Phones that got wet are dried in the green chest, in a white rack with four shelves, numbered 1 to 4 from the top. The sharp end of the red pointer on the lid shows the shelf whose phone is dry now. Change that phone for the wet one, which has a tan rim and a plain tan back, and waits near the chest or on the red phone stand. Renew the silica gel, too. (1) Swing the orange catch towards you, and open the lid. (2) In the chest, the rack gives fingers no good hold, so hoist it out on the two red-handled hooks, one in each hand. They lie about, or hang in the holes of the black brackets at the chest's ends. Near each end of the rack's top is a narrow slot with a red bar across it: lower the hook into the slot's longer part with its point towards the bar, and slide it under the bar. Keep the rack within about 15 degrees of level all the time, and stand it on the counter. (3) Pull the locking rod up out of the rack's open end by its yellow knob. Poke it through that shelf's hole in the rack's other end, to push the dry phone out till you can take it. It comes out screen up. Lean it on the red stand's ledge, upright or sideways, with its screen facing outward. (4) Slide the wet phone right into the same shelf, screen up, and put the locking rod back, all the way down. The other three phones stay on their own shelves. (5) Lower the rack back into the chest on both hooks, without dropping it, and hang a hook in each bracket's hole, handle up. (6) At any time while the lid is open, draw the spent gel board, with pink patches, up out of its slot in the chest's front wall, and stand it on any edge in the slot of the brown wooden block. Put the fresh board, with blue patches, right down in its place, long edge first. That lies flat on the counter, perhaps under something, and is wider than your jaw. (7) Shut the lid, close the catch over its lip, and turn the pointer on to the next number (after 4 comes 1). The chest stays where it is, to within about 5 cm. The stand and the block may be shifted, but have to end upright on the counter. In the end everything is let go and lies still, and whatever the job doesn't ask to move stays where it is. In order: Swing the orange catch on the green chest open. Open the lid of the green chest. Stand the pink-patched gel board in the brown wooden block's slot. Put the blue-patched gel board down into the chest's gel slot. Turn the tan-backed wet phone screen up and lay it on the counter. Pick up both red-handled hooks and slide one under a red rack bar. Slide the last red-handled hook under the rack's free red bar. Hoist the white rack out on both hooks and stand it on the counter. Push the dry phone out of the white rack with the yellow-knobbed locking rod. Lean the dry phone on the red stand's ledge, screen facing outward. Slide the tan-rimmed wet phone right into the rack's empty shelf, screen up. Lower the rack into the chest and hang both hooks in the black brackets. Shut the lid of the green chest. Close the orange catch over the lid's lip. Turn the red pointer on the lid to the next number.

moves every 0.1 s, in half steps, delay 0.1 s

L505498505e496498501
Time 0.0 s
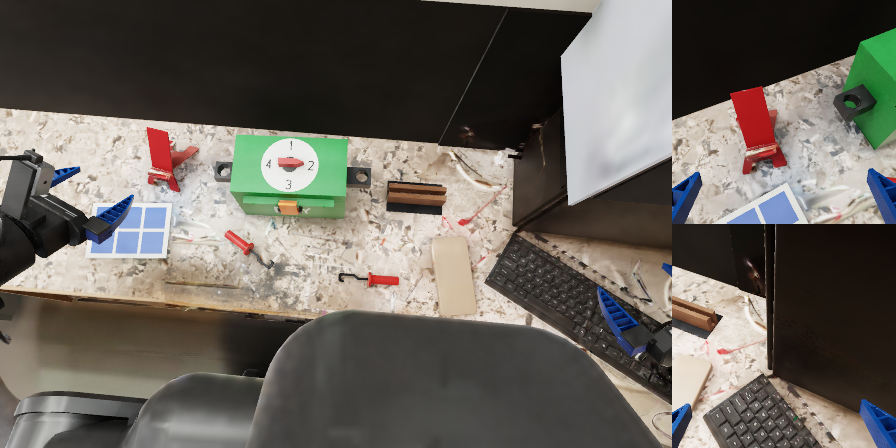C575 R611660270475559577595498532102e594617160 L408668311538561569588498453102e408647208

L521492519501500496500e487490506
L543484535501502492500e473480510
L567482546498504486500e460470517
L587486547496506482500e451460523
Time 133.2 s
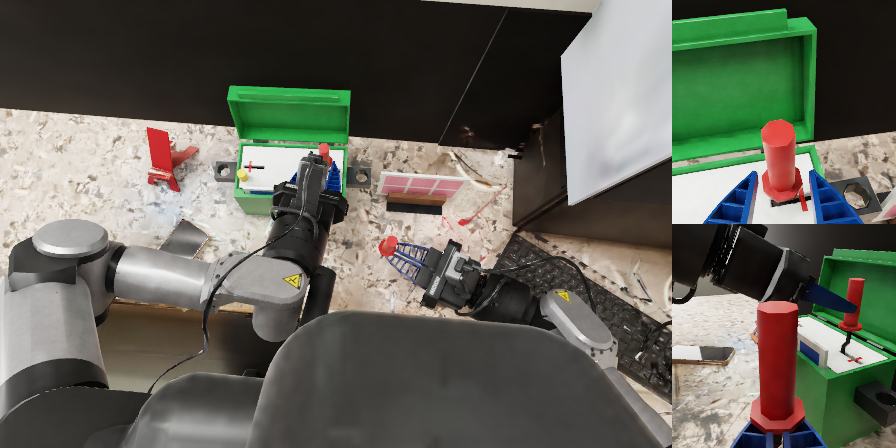C575 R521686288411507545545499589005e603641204 L497680325521542588597499477032e419635269

R484500502500492500495 L495490474500504498500
R484500500500492500495 L497490474499516496500
R484500502502490500495 L501490474497528492500
R486500500502492500495 L495494480497522494500
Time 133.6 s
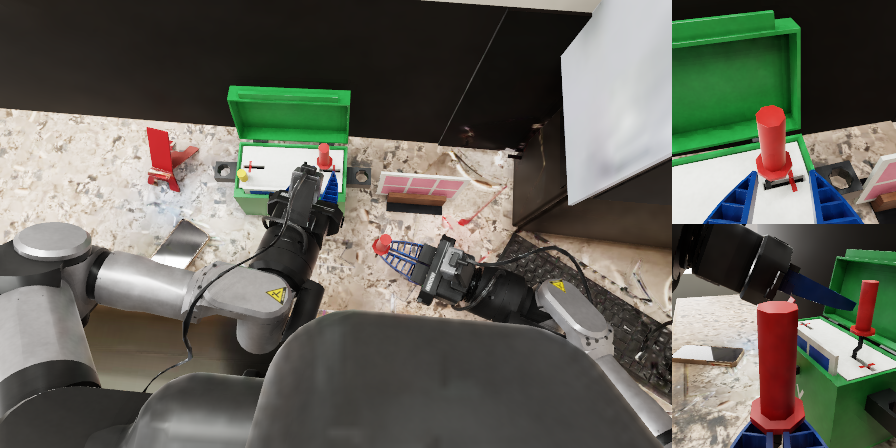C575 R519686289409507540540499592005e603642208 L497678319530542586595495469032e414632267

R486500502500494500495 L498492482499524494500
R484500500500492500495 L503490475499534492500
R482500502500490500495 L497490476497538494500
R480500503500490500495 L497490478497536494500
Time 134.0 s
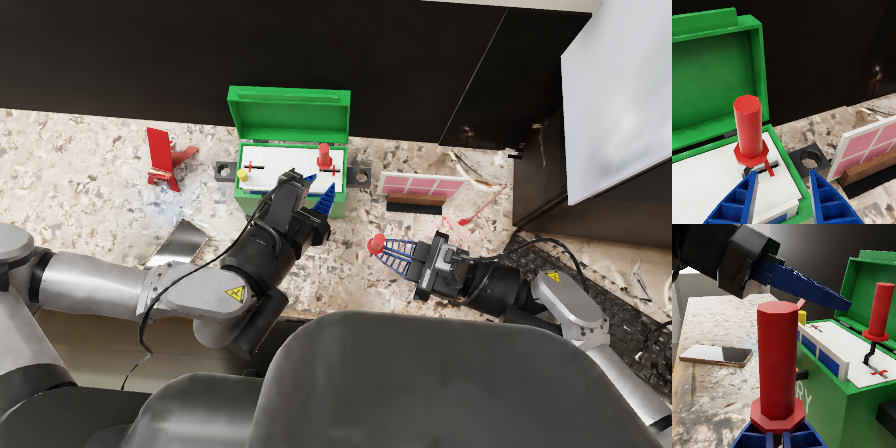C575 R516686289407507536536499593005e603642212 L497676314550541576585489449032e402622265

R480500503500490500495 L497488480499536496500
R482500502500490500495 L497490480500538498500
R482500502500490500495 L497490480500538498500
R482500502500490500495 L496490482500536500500
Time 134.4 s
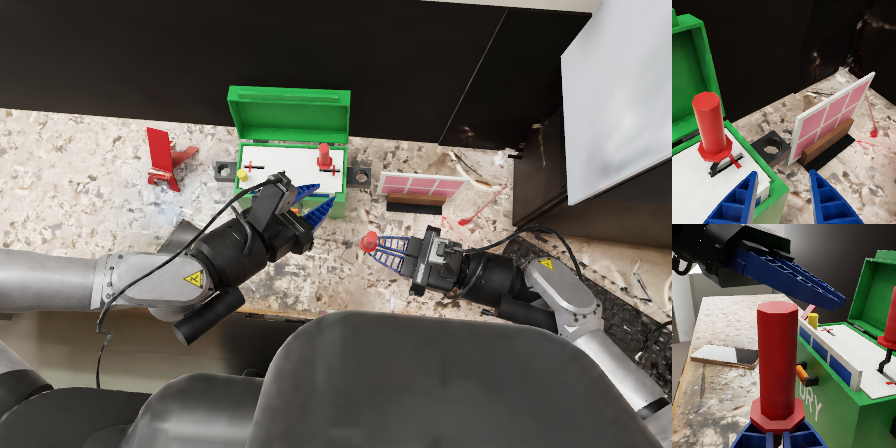C575 R513686290405508530530499595005e602643217 L498674309571540558567485428032e394611261

R482500502502490500495 L496492482498536502500
R482500502502492500495 L496490482501538504500
R482500500500492500495 L496490484503536506500
R482500500500490500495 L494494485501534508500
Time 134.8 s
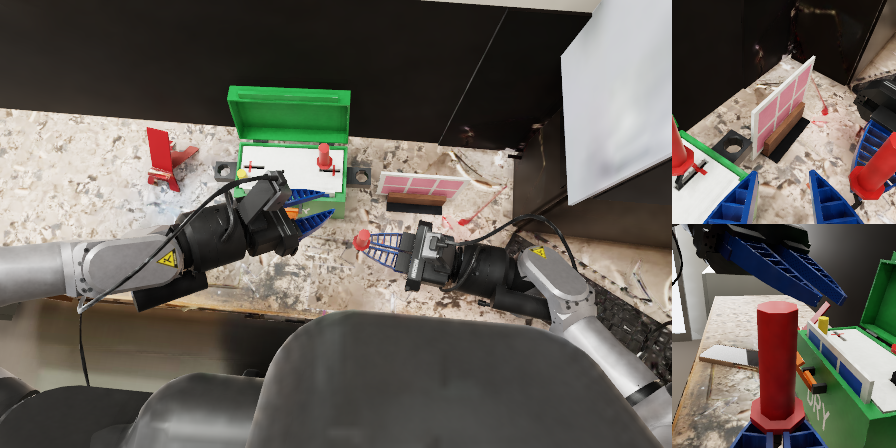C575 R510686291403508524524499597005e601643221 L498673303584542535544485412032e389608255

R488500502500494500495 L495494495500518502500
R488498502500494500495 L497490496500516502500
R488500500500492500495 L500494484501524508500e506498511
R488500500500494500495 L501490492503522506500
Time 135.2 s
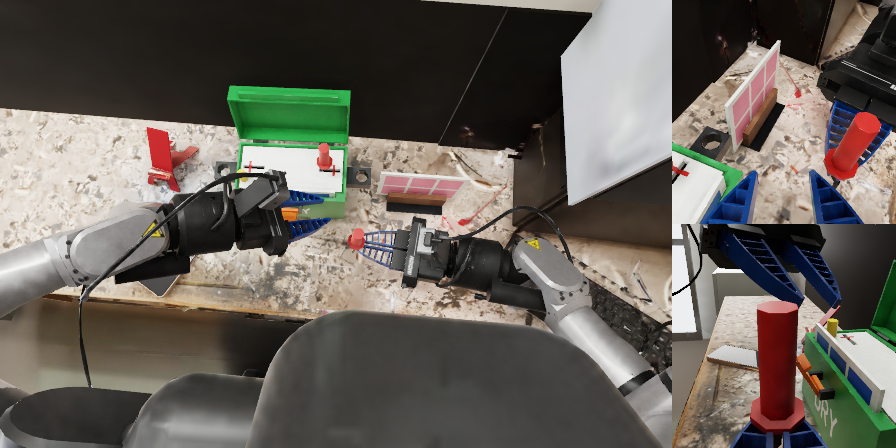C575 R508685291402508520520499598005e599643225 L498672300587546519529486405032e388615249

R490502501500494500495 L501490492503520506500
R488502500 L503492490503518508500
R488500502500494500495 L503490490505518509500
R490500499 L501494492505516507500
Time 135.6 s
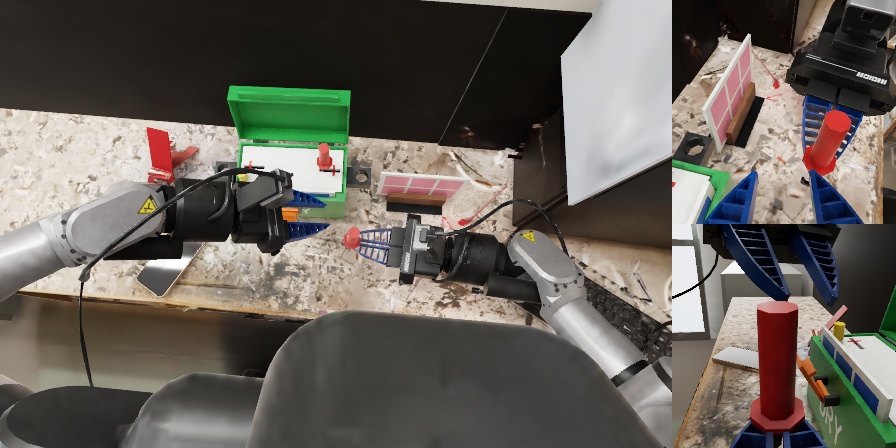C575 R506685291402508517516499599005e598643228 L498671298586550508515489402032e389614252

R492500501 L499494494505512507500
R492500499500496500495 L501494494505510507505
R492500499 L501494490505512507500
R494500499502496500495 L501496492503510508500
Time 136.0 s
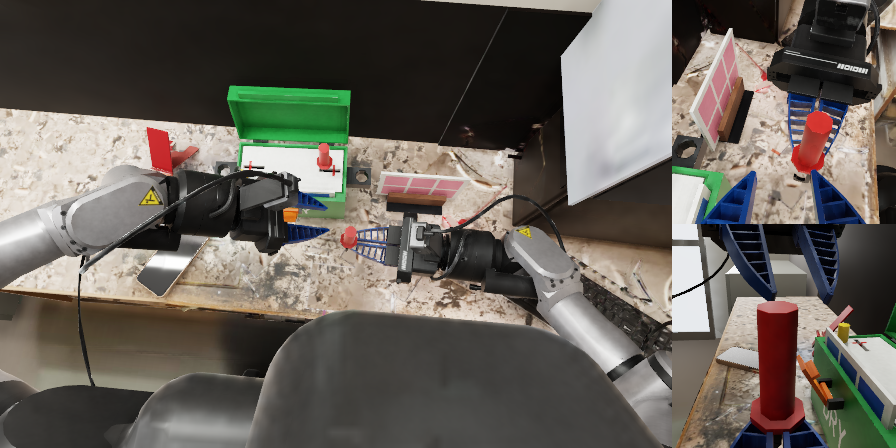C575 R505685291401508515515499599005e597643229 L498670296584555502507492401035e390612255

R494502499 L499496494503510508500
R494500499500496500495 L499494492505510507500
R494500499 L499496496505506505500
R494500499 L501496496503506506500
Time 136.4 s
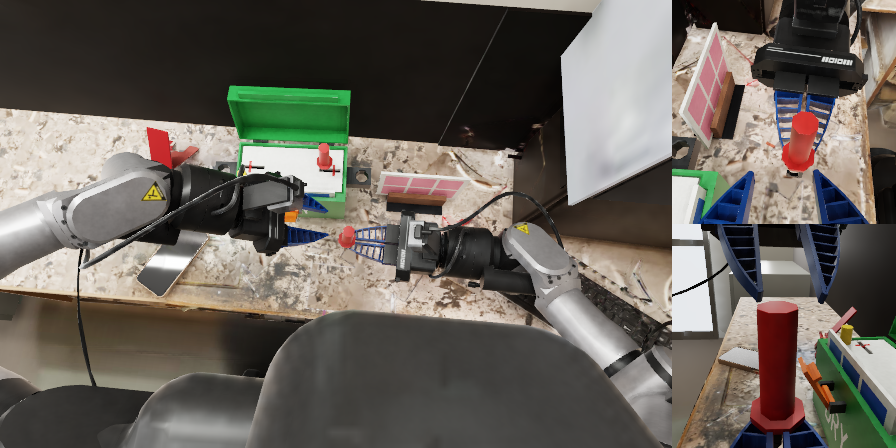C575 R504685292401508513513499599005e597643231 L497670294581559498501495400036e391610257

R494502499500496500495 L501496494503508506500
R494500499 L501494494505508505500
R494500499 L501496492505508507500
R494500499500496500495 L499496492505508507500
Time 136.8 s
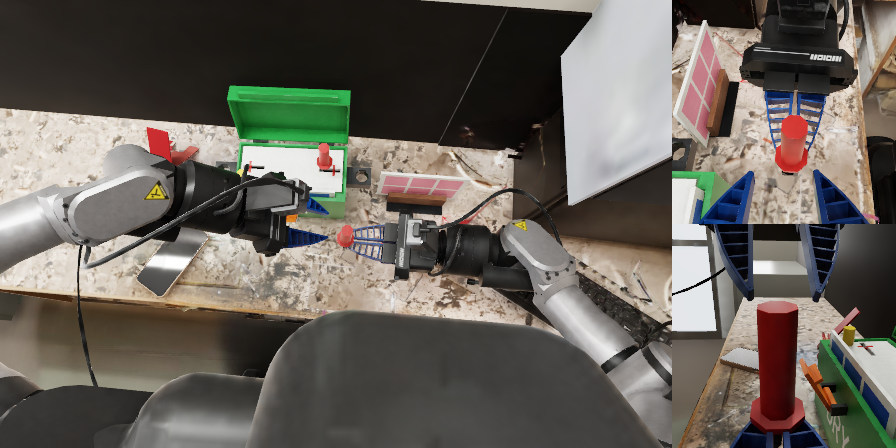C575 R504685292401507512511499599005e596644232 L498669293578562496497497400036e392608259

R492500499 L501496492505508507500
R492500501500496500495 L499496494505508507500
R494502499 L501496496505506505500
R496500499
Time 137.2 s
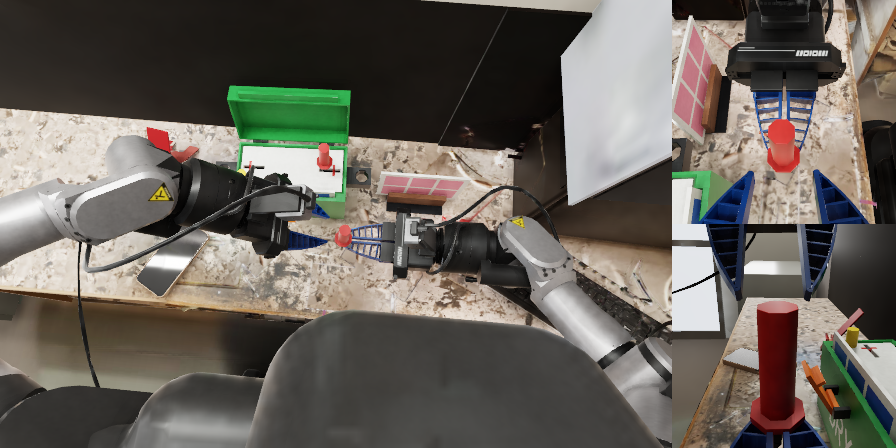C575 R503685292401507510510499600005e595644233 L497669292575566494492499400036e392607260

R497500496
R497500496
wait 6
L506506499498508500500
L512510500498514500500
